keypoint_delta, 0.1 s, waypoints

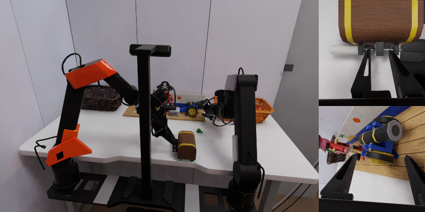R 220 456 985, -47 33 82, 56 83 -1, 75. L 56 457 689, 63 78 -7, -7 -4 -100, 27. Camera 520, 0 41 91, 100 -1 0

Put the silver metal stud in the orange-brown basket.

R500500500497497500503504500 L504506500501500504500500495
